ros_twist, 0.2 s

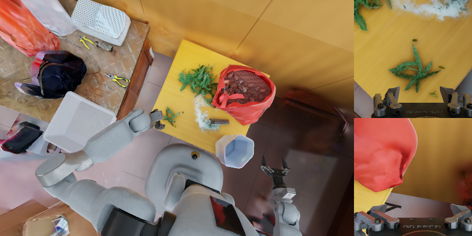R 302 -348 145, 79 20 -58, 24 -97 -1, 102. L 281 291 123, 20 -24 -95, -77 -63 0, 68. Camera 241 190 1271, 6 2 -100, 35 -93 0

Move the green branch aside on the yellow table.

right_twist: {linear: {x: 0.000, y: 0.000, z: 0.000}, angular: {x: 0.00, y: 0.00, z: 0.00}}
right_gripper: {position: 0.102}
left_twist: {linear: {x: 0.031, y: -0.026, z: -0.045}, angular: {x: 0.05, y: 0.04, z: 0.20}}
left_gripper: {position: 0.059}
